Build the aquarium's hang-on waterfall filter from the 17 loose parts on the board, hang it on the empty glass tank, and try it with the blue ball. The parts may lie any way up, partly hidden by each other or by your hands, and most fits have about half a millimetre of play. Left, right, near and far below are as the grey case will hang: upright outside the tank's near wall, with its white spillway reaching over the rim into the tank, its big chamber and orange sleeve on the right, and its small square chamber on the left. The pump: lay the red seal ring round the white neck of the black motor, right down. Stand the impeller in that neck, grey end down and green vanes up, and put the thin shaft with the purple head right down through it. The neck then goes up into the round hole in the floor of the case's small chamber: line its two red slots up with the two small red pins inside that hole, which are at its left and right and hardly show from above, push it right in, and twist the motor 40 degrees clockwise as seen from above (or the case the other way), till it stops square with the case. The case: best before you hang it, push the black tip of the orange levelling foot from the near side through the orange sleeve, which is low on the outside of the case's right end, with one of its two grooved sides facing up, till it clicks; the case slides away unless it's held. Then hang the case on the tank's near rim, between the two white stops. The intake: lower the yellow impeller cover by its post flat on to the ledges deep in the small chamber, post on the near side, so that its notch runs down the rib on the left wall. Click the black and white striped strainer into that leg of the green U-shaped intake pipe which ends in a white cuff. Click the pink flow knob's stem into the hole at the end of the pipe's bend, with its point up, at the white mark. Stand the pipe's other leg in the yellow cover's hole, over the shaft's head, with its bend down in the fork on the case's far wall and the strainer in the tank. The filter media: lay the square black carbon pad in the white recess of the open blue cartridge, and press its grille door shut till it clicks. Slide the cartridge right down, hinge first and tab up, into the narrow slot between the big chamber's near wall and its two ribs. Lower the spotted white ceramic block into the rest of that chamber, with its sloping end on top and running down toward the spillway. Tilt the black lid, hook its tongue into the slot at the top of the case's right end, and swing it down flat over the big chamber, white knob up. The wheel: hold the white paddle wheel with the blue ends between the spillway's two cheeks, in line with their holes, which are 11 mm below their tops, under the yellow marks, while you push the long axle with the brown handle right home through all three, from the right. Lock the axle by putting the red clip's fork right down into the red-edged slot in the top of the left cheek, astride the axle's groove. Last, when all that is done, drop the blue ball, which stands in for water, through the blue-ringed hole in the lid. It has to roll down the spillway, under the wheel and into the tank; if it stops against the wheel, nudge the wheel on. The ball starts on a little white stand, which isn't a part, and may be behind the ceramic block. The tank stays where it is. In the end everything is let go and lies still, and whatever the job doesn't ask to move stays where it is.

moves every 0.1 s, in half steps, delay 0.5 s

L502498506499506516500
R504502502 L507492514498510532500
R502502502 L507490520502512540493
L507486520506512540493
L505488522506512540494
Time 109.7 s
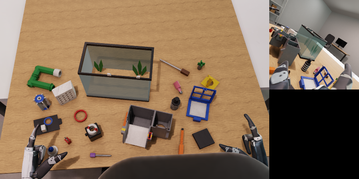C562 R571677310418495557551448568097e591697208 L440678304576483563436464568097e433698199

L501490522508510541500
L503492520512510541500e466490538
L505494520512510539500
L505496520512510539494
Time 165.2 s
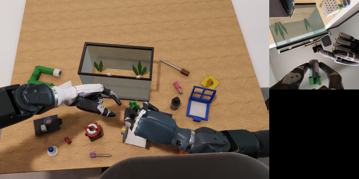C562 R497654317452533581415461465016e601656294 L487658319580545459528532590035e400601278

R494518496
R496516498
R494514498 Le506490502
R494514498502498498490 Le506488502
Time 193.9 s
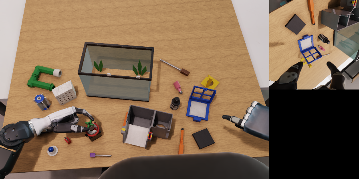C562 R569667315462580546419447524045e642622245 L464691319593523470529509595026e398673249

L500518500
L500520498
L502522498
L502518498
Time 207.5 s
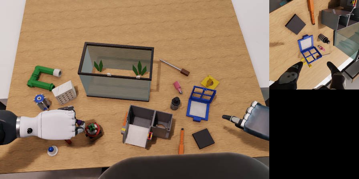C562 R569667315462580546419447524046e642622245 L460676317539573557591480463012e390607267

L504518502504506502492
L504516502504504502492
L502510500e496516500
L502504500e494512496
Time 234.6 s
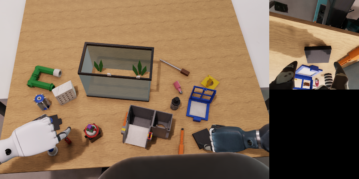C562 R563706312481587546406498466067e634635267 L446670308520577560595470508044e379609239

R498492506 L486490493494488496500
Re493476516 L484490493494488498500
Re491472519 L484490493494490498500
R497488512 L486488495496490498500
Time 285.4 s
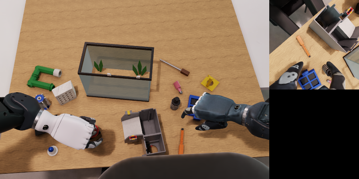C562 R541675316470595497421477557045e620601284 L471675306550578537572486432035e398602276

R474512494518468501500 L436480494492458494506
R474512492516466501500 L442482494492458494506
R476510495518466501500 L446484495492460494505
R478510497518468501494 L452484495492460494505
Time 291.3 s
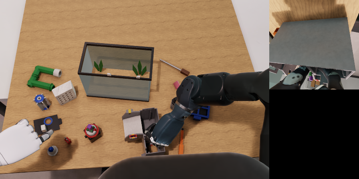C562 R511693312438576517493517402006e575610310 L437664302512584554586465536046e379601227

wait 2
R500488502494508502498
R500474502488516503498
R498466502484520505498
R498464504484520505498
R496466504484520505498
R496468504484522505498
R498478502490514503498
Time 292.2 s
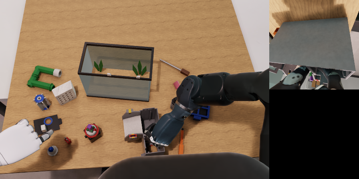C562 R511693312438577517490515402006e575610310 L437664302512584554586465536046e379601227

R500486500
R500490500
R498490498
R498490500
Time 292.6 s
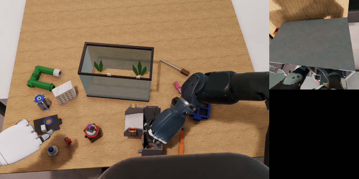C562 R510689313440578518475503403006e578610310 L437664302512584554586465536046e379601227

R498490500
R496490500
R498490500
R498490498
R498490500
R496490500
R496490500
R496490498
R496490498
R496490500
R498490500
R496490500
R496490498
R496490498
R496490500
R496490500
R496490500
R496490498
R496490498
R498492500
R498492502
R498492502
R498492502
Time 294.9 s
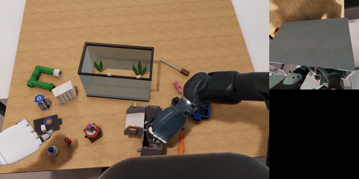C562 R511688313440578518472501404006e580609309 L437664302512584554586465536046e379601227

R498492500
R498492500
R498494502
R498494500
R498494500
R498494500504514498498
R496496498510530497498
R498492494510534497498
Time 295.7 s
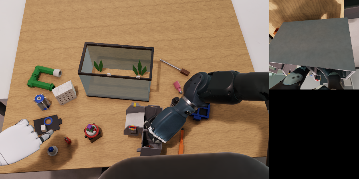C562 R511687313440578518471500404006e580609309 L437664302512584553586465536046e379601227

R498490492510534497498
R496488496510534499498
R496488494508534498498
R496490498506534498498
R496492500504534500498
R492494504502534502498e514520501
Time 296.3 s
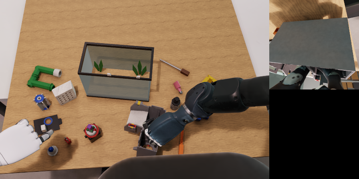C562 R510688313449578535453508412006e583606308 L437664302512584553586465536046e379601227

R492498502500534502498e512530503
R496502502498536502498
R500504502498536502498
R494500504498536504498
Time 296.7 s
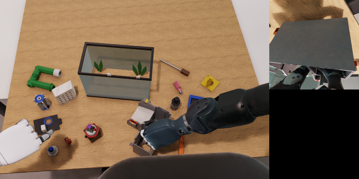C562 R510688313462577551432515428006e586605307 L437664302512584553586465536046e379601227

R490502501498534504498e504556506
R490504499498534502498e502568506
R494512498496536502498
R498522492494524502498
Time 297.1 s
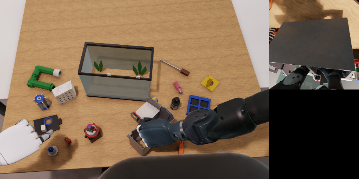C562 R510687315478576561415516450006e587609307 L437664302512584553586465536046e379601227

R489518489498508504498e502556500
R490514495500504502498e510560497
R498524496496506500498
R502526494496508500498
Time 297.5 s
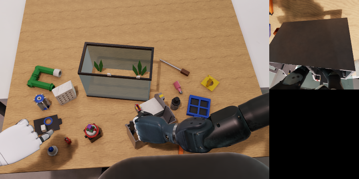C562 R510687319499576565403516480006e587618308 L437664302512584553586465536046e379601227

R496514500500506502498e506550492
R494506498e506542492
R498510494
R502508494
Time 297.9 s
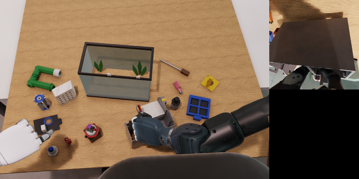C562 R508689318501576565402514484006e586627308 L437664302512584553586465536046e379601227

hold
hold
hold
hold
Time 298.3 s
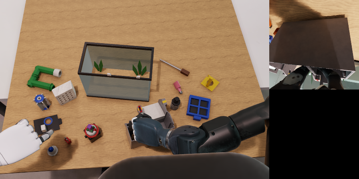C562 R509692318503577564402514488006e587633308 L437664302512584553586465536046e379601227

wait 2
R498502502
R498508502
R498510500e509538491
R500514498e511546487
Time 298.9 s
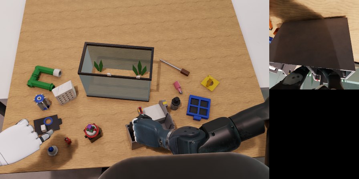C562 R509692318503577564402514488006e587634307 L437664302512584553586465536046e379601227

R502520494
R504524492
R500512498
R500508498e504520494
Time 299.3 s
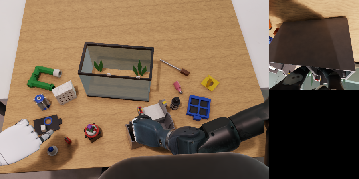C562 R508692318503576565402514488006e587635307 L437664302512584553586465536046e379601227

R502506498e504518494
R502506496
R500500500500500500498
R500500500
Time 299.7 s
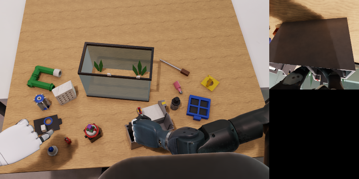C562 R508694318502576565402513488006e589640306 L437664302512584553586465536046e379601227

hold
hold
R500502498498500500525
R500502498498500500525
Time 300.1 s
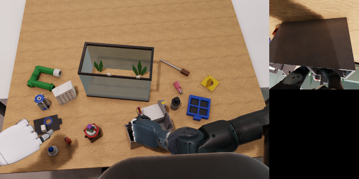C562 R508694319502576565402513488006e589642305 L437664302512584553586465536046e379601227

R502502498500500500515
R504506498498500498505
R502506496
R502506496
R502506496
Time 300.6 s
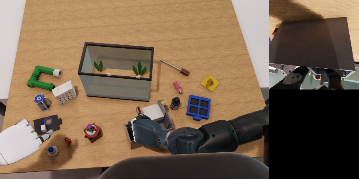C562 R508693319502576565402513488015e589642305 L437664302512584553586465536046e379601227

R502506496
R502506496
R502506496
R502504496
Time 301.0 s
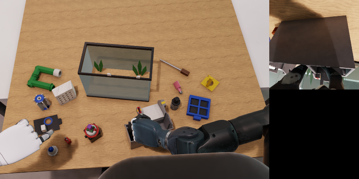C562 R507693319502576565402513488021e589642305 L437664302512584553586465536046e379601227

hold
hold
R503482484 L530506508496500502496
R506462470500500502500 L557512516490502503500
R502444466e504498498 L579516515486508503500
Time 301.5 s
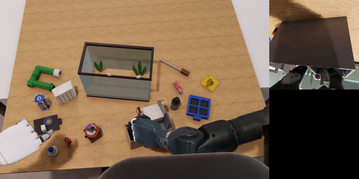C562 R508693319502576565402513488021e589642305 L437664302512584553586465536046e379601228

R503458478e504506496 L560510510492508504500
R520496467503502510505 L560512510492508504494
R539524450505504516505 L565514514488504503494
R552540435501504518500 L579516517488508503500e526516594
R543536453495504512500e558580439 L558512510492508502500e516524559
R548542465499510510500e561586422 L556518507490504501494
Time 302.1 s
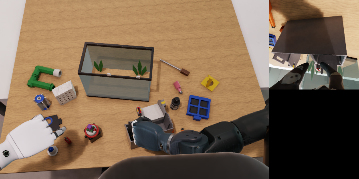C562 R508686314501575566401512488021e590642305 L446667305510587548587469538046e381600239

R556550467507514512500 L559524512486502503494
R567568452503514512500 L579518515486506503500
R552554461498510506500 L556512509492506502500e527528556
R558552467500514498505e548552405 L557510512494506502495e525536552
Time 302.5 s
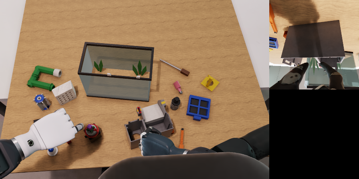C562 R513687306493571570401502488022e597651298 L458668309510590543589473537041e385600254

R560542476512518499505e545554393 L561520512488504503494
R569562460506522496500 L575524511484506503500
R550554463498516496500 L556512509492504502500e537530550
R543546481500514492500 L555510511494504502495e535536546
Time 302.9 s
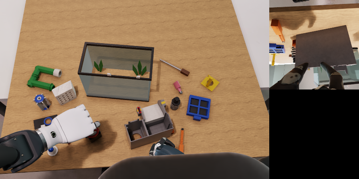C562 R521693302491564577400493494022e608665282 L469672311508593535590478538035e391603268

R544538503509516491500 L563518512488504501494
R550544507511518489500 L577522513484506503500
R536534502505512490500e511516449 L558512508492506502500
R518522495498504496500e506512462 L558510508494506502500e544536537
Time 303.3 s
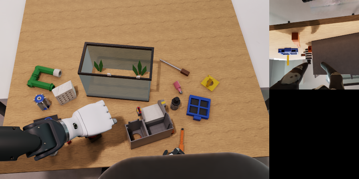C562 R531699298500556583400493504024e615673266 L480674314507596528591483538030e399608279

R507510490 L563514512490504503500e552542539
R504506492 L579520513486504501500
R502502498 L558516504488504501500
L558514506490504501500
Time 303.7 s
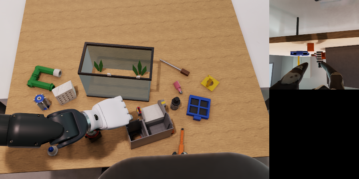C562 R538705299511549586401498514024e618676258 L491677317506598521592487537024e408612288

L563516512488504503500e560532530
L573514514490506503500e568534530
L558512506490504499500
Re501506488 L546514501490504501500
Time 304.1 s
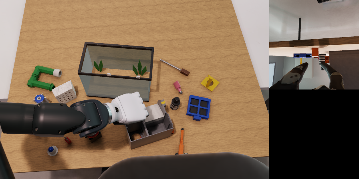C562 R539707299512550586401499515024e619677254 L502680320504599515593491536024e418618296

Re501506486 L542512505492502502500
R502504494 L540510504494502502500
R500504494 L534508502494502502500
L526506502e526518506
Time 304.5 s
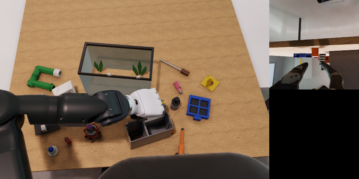C562 R539707299512550586401499515024e619678253 L514682323502600509594495535024e429621301

L522504501496502502500e520518505
L520506499
L518506501496502500500
L516506499
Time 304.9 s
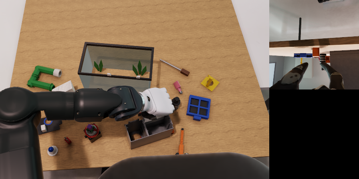C562 R540707299513550586401499515024e619678252 L521684324501600503594498534024e436624303

L516506501496500502500
L512506499
L506502496
L502500496
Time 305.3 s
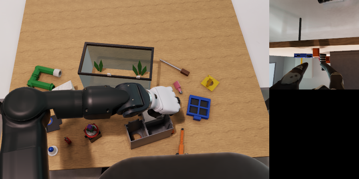C562 R540707299513550586401499515024e619678252 L525685325501600501594499533024e440626304

hold
hold
hold
hold
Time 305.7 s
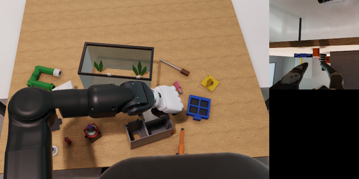C562 R540707298513550586401500515024e619678252 L527686326500600500594500533024e443626305

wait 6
R499510510 L500514500
R499518518 L500526500500502500500
R499518520500502502500 L500530500
R497510518 L500526500
R497508514 L500522500
R497508512e497508490 L502518500
R497510512e497508486 L500520500
